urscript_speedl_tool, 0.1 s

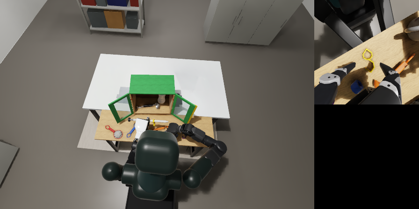R 113 1197 386, -18 98 -12, -83 -9 55, 47, tips 21 63 204, 18 128 202, 3 69 135, -20 76 137, -43 84 138. L -35 1106 481, 45 55 70, 1 -79 61, 15, tips 7 93 183, 9 131 179, 20 97 133, 42 104 129, 65 111 125. Camera 1277, 2 87 49, 100 -2 0

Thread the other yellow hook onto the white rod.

speedl(in_tool([0.002, 0.001, 0.090, 0.23, -0.30, -0.23]), a=5) # right
rq_move(131) # right
set_thumb([0.000, 0.000, 0.000]) # right
set_index([0.000, 0.000, 0.000]) # right
set_middle([0.000, 0.000, 0.000]) # right
set_ring([0.000, 0.000, 0.000]) # right
set_little([0.000, 0.000, 0.000]) # right
speedl(in_tool([0.000, 0.000, 0.000, 0.00, 0.00, 0.00]), a=5) # left
rq_move(255) # left
set_thumb([0.000, 0.000, 0.000]) # left
set_index([0.000, 0.000, 0.000]) # left
set_middle([0.000, 0.000, 0.000]) # left
set_ring([0.000, 0.000, 0.000]) # left
set_little([0.000, 0.000, 0.000]) # left
